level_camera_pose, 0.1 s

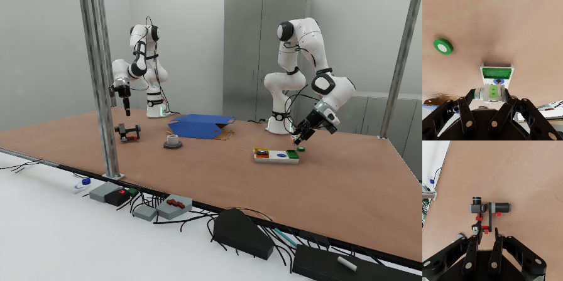R -527 339 1534, 20 91 -36, -35 40 85, 36. L 409 385 1146, -59 80 12, -11 6 -99, 80. Camera 487, 0 32 95, 100 0 0
R368585634520591464465540585036 L602596536441580512489506401080

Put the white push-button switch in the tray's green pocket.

R370591630520591464468541585036 L599598532430571510489502401040
